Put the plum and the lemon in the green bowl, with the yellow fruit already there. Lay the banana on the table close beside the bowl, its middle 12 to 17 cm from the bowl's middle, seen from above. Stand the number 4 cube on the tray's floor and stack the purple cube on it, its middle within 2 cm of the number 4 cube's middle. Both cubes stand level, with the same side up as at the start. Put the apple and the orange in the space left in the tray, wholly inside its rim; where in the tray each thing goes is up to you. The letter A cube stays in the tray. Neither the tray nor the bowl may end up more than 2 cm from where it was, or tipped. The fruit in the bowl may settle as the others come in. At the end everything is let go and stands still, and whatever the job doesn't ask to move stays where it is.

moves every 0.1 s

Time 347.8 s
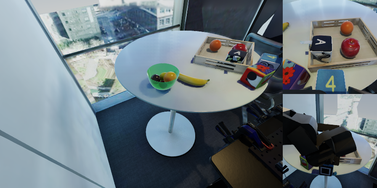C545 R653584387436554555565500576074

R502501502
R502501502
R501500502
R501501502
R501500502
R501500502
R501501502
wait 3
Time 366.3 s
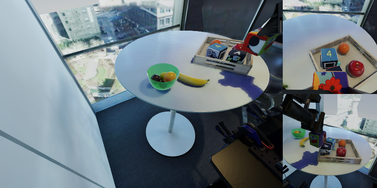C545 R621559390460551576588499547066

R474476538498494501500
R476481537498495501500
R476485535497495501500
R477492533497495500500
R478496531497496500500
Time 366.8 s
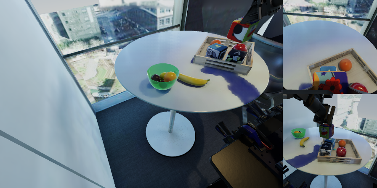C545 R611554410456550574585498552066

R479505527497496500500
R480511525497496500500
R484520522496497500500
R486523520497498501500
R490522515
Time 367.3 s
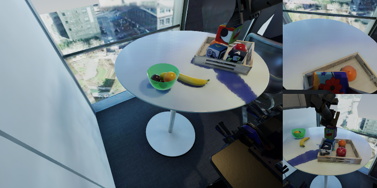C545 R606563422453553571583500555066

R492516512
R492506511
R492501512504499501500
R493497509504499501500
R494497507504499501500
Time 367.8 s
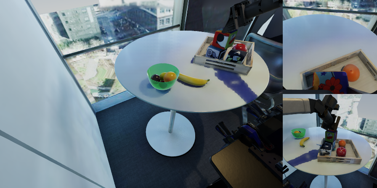C545 R604569424453555569583501556066

R495495506503499501500
R496494505503499501500
R496494504503499501500
R496494504503499501500
R496493503503499501500
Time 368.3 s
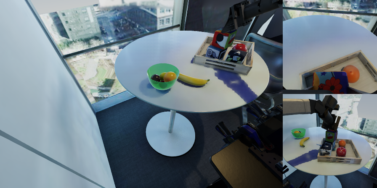C545 R604569425453554570583500556066

R496494502
R497496501
R498496501
R499497501
R500497500
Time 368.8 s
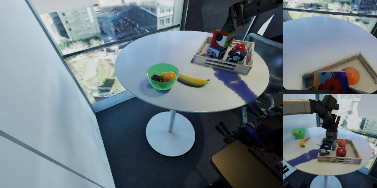C545 R603568425453553570583500556066

R500497500
R500497500
R500498500
hold
hold
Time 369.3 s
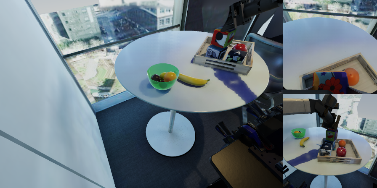C545 R603567426452552571583499556066

hold
R500501499499500500514
R500501499499500500508
R500501499499500500505
hold
R501502499
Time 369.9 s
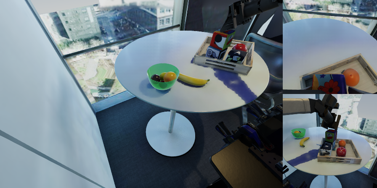C545 R603567426452552571583499556074

R501503499
R501503498
R500503498
R500503498
R501503498
R501503497
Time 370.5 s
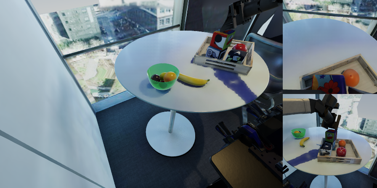C545 R603567426452552571583499556074

R501502498
R500502498
R500501499
hold
hold
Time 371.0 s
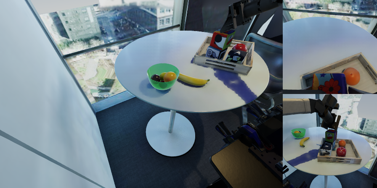C545 R603568425452553570583500556074

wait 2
R500494499502500500500
R501488498503500501500
R501479496505500501500
R501469494507500501500
R500460491508500501500
R501451489510500502500
R503451483510500502500
R504453478509500502500
R504461472508500501500
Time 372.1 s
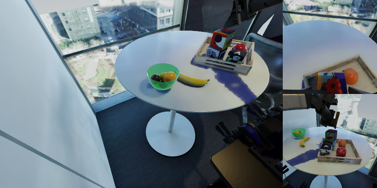C545 R604561421452551572583499556074

R503469473507500501500
R503475473507500501500
R504474475507500501500
R504473477508500501500
R503471479509500501500
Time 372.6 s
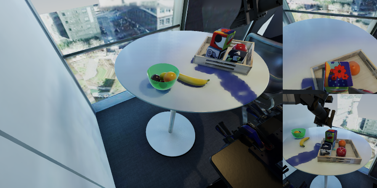C545 R605559411452552571583500556074

R502473486509500502500
R501475492509500502500
R500478497508500501500
R500482498507500501500
R500483497507500501500
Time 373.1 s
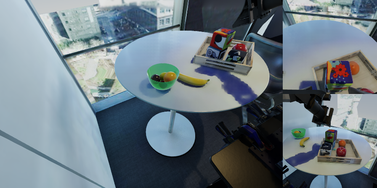C545 R606556409452550572583499556074

R501482497507500501500
R500483498506500501500
R500484500506500501500
R500490500504500501500
hold
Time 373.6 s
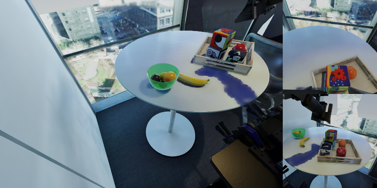C545 R606551408451544575583495556074

R500505500
R499507500
R499506500
R500504500
R500504500
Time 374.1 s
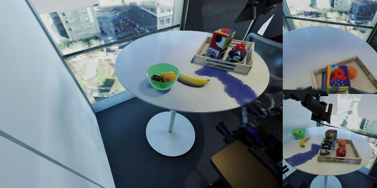C545 R606551408451544575583496556074

R500504500
R500504500
R500503500
R500503500
R500504500
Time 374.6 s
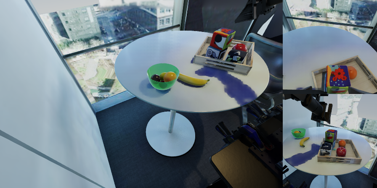C545 R605551408451544575583496556074

R500503500
R500503500
R500503500
R500503500
R500503500
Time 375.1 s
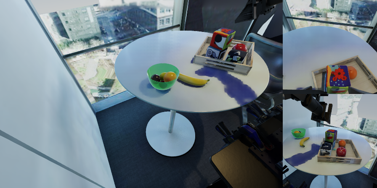C545 R605551408451544575583496556074

R500503500
R500503500
R500503500
R500503500
R500503500
R500503500
R500503500
R500502500
R500502500
R501502500
done
